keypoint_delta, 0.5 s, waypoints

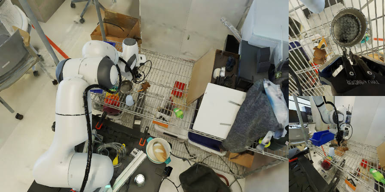R -71 1109 786, 0 100 0, -80 0 60, 18. Camera 1096, 0 86 51, 100 0 0

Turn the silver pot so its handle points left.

R499479497483501511511500490
